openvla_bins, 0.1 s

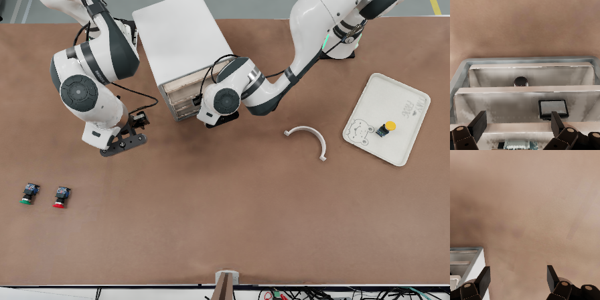R -303 -62 866, -6 14 99, -92 37 -10, 74. L -64 -215 1034, -20 -25 95, -93 36 -11, 82. Camera 1045, -3 -33 -94

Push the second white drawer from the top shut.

128 128 128 128 128 128 214 126 124 129 129 128 128 234
